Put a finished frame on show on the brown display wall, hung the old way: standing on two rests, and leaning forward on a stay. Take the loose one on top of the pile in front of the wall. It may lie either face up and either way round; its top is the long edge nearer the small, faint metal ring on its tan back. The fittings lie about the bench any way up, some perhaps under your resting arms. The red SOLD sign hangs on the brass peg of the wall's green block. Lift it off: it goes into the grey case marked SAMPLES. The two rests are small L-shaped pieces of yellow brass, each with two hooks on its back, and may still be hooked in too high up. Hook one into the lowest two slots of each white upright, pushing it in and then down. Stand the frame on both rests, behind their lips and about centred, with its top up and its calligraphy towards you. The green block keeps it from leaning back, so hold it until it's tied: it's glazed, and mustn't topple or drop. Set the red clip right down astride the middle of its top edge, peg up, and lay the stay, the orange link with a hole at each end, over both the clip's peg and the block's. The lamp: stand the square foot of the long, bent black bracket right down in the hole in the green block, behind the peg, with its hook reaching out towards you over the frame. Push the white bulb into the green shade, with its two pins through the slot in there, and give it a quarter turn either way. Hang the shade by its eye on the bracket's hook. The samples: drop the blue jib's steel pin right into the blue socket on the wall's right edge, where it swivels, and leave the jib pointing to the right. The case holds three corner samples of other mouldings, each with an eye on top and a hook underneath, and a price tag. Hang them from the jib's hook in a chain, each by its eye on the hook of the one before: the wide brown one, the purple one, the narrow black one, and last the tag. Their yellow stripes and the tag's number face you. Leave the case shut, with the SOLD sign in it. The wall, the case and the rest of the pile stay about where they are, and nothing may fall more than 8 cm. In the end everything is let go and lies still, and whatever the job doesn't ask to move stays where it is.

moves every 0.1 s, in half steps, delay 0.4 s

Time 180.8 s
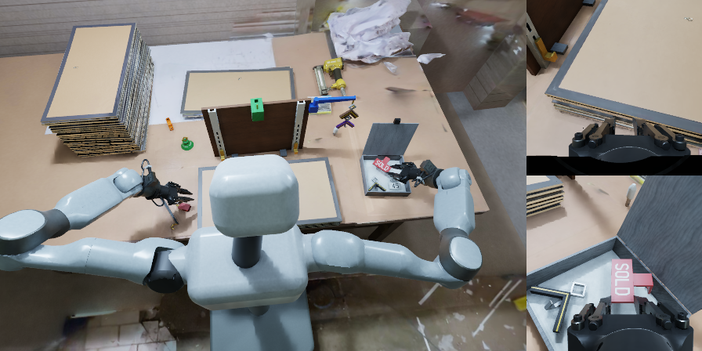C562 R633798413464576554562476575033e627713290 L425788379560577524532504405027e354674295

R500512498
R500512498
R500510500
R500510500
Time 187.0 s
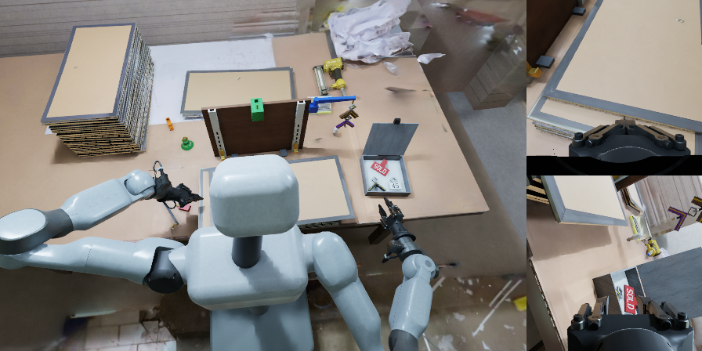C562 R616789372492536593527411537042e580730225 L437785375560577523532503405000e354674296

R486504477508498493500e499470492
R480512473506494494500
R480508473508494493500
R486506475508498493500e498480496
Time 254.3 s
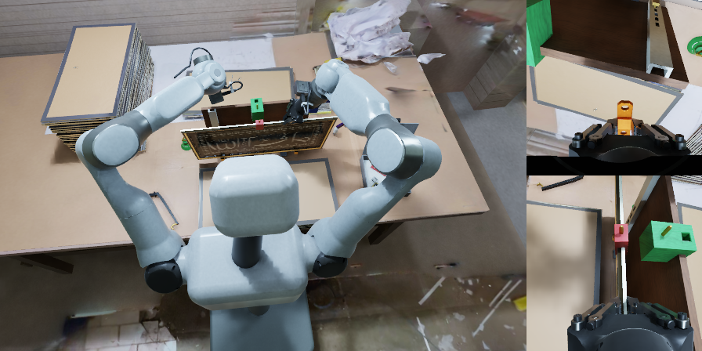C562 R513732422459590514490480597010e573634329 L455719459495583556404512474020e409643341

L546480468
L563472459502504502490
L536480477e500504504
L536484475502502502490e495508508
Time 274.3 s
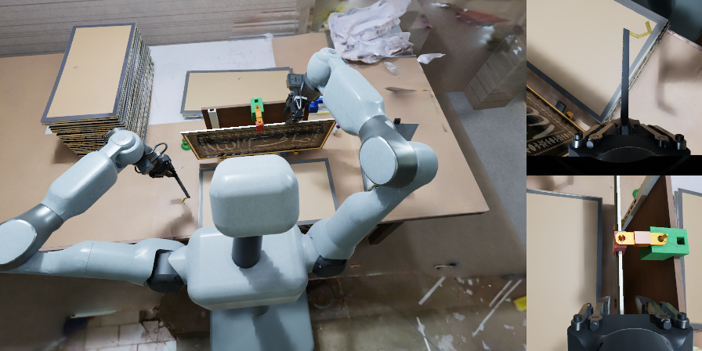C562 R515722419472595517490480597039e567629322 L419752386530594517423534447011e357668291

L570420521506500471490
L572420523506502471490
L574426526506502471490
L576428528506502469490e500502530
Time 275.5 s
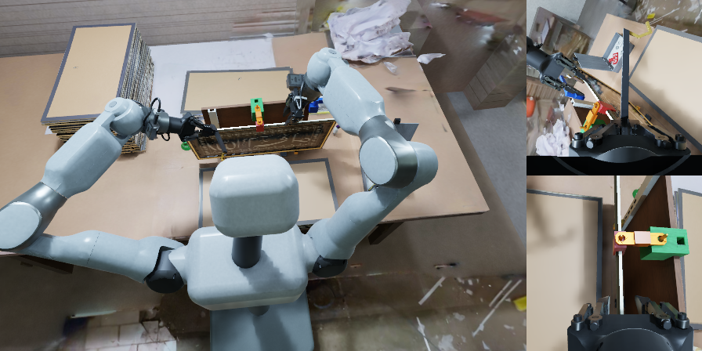C562 R515722419472595517490480597039e567629322 L464704401580555523458579455011e361662301

L550480544504502476490
L550486548504502478490
L548490553502500478490
L544492555504500478490e513528565
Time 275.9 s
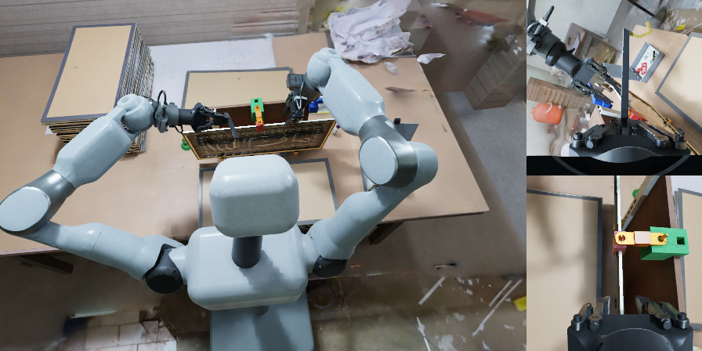C562 R515722419472595517490480597039e567629322 L475697409589540524473586457011e363662310

L536498555504502480490e511536565
L532498550503502482490
L523498538501500488490
L516506529501500490490
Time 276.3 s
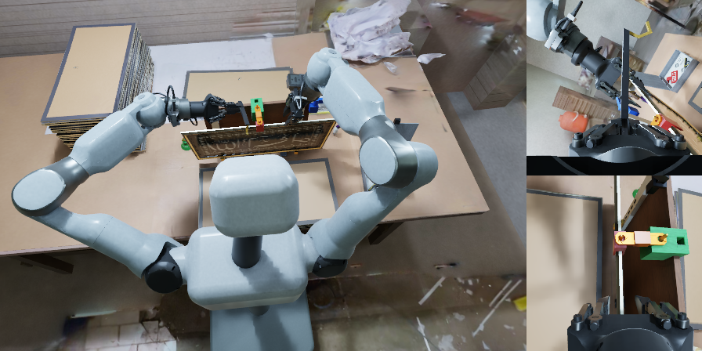C562 R515722419472595517490480597039e567629322 L486694419594523524488591461011e366664322

L514512525501500492490e498538532
L512516521502500494490e496544528
L507506515502500494490
L505504514500500494490
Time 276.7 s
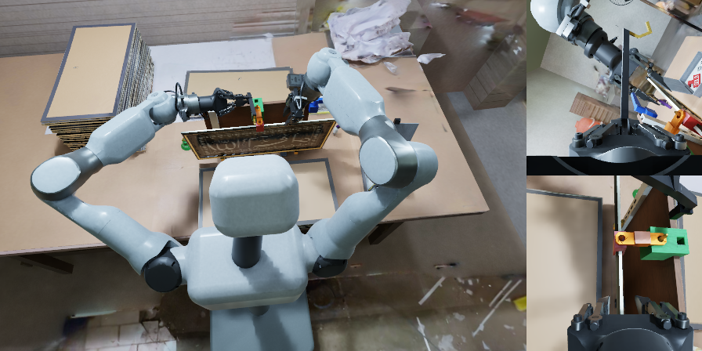C562 R515722419472595517490480597039e567629322 L492693428596512524498593463011e369669332

L507504510
L505506510502500498490e497528512
L505504508e493532513
L503504508500500496490
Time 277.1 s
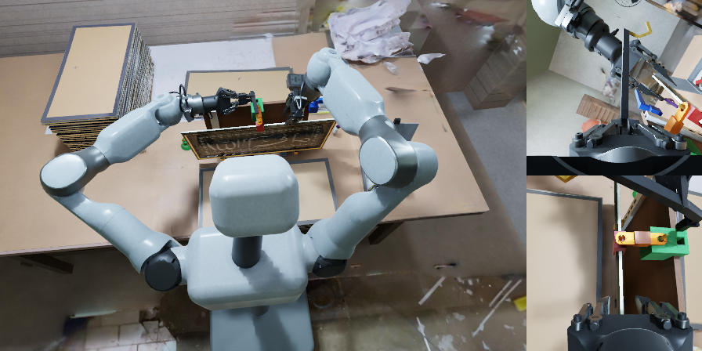C562 R515722419472595517490480597039e567629322 L494696432597507524502593463011e369675337

L503502508
L503502508
L502500504e496518506
Le496516502
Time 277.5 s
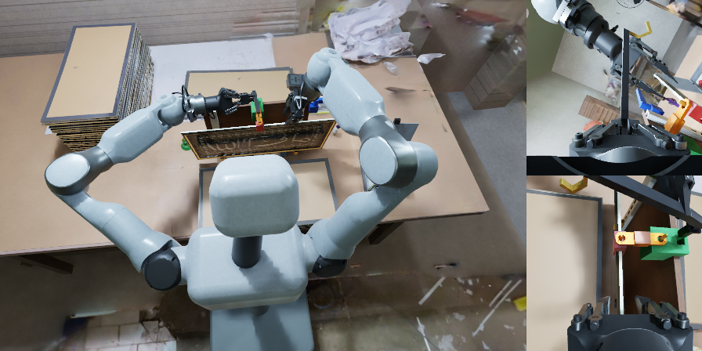C562 R515722419472595517490480597039e567629322 L495697433597505524504593464011e369679340

hold
hold
hold
L502500500
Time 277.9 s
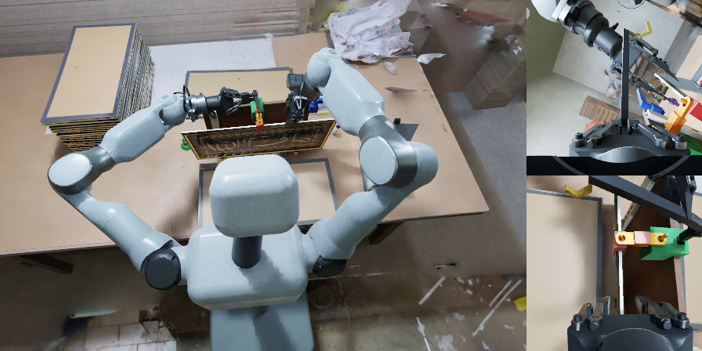C562 R515722419472595517490480597039e567629322 L496698434597505524504593464011e369681341

L504504500500504500490
L506506500
L504504502
Le498512502
Le498512502
hold
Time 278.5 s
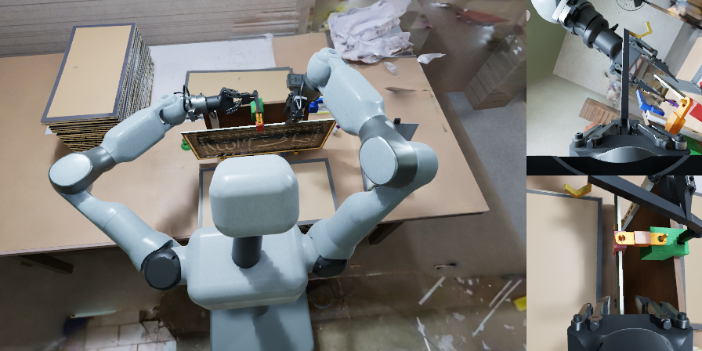C562 R515722419472595517490480597039e567629322 L496698434597505523504593464011e369682342

hold
L500506500
L500508500
L500512500
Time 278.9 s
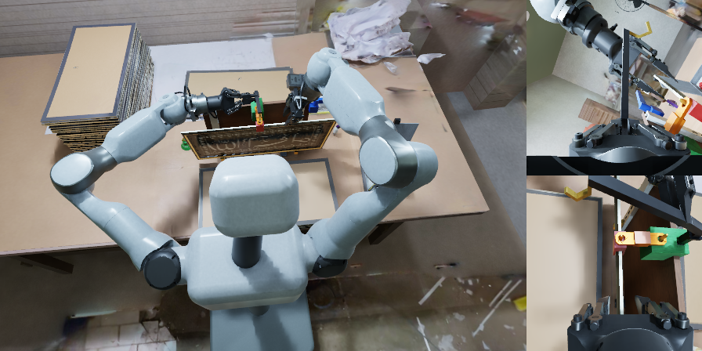C562 R515722419472595517490480597039e567629322 L496698434597505522504593464011e369684342

L500510500
L500510498e494524502
L500510498e492528503
L500510500
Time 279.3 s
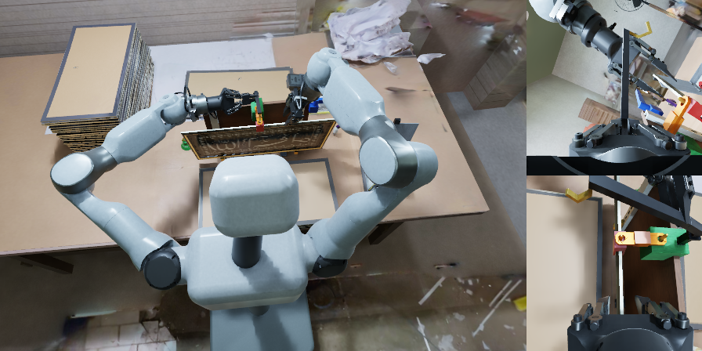C562 R515722419472595517490480597039e567629322 L496699434597505522504593464011e369684343

L502510500
L502508500
L502508498
L500510498e494524502
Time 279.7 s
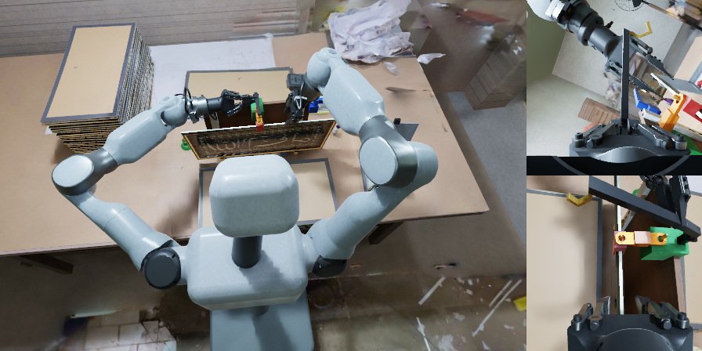C562 R515722419472595517490480597039e567629322 L496701434597505522504593464011e368687343

L500510500e494526502
L500508500
L500508500500500502490
L500508500
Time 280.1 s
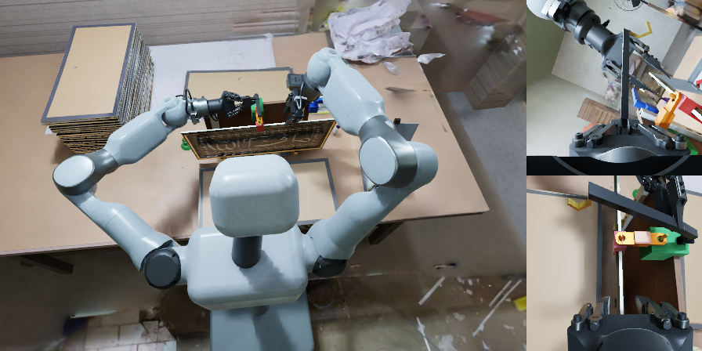C562 R515722419472595517490480597039e567629322 L496703434597505522504593464011e368688343

L500508500
L500510500e496524502
L500512500e496526502
L500510500
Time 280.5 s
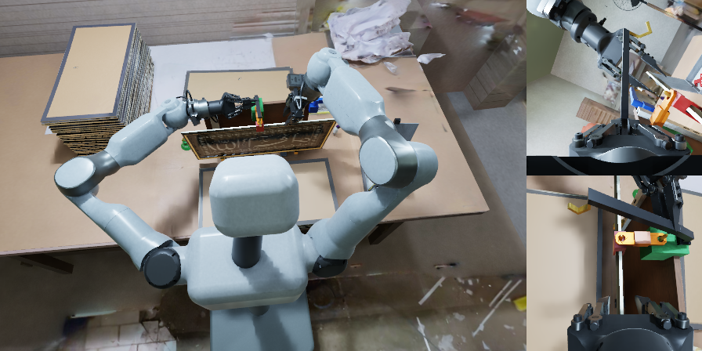C562 R515722419472595517490480597039e567629322 L496705434597505522503593464011e367691344

L500508498
L500508498
L500508500
L500508500
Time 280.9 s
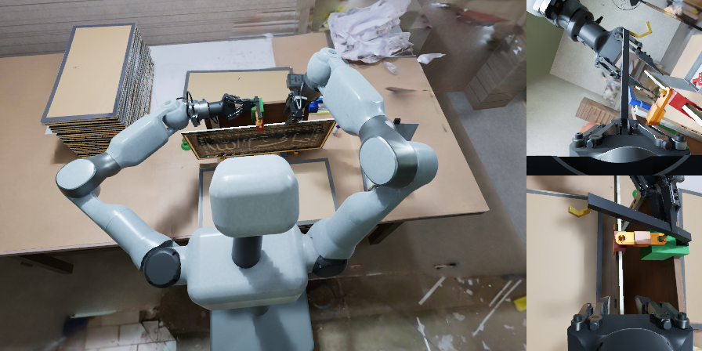C562 R515722419472595517490480597039e567629322 L496706434597505522503593464011e367694344

L500508500
L500508500
L500508500
L500508500
L500500500
